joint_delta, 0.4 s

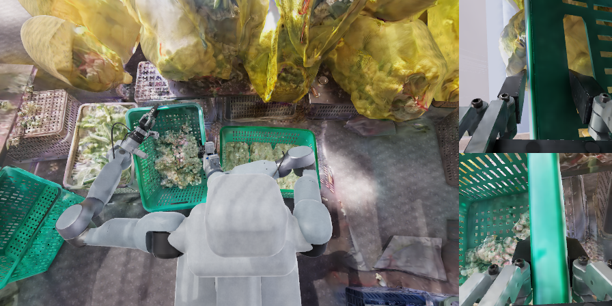R joints -7 79 -71 107 78 14 81, 459 164 384, 86 29 -42, 23 -95 -19, 20. L joints 48 -16 13 -82 38 -19 -45, 578 360 507, 82 -55 17, 23 5 -97, 39. Camera -29 28 1497, 35 0 -94, -1 -100 -1

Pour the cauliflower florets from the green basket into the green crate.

R448478516519386517505480 L493520483453542544466461
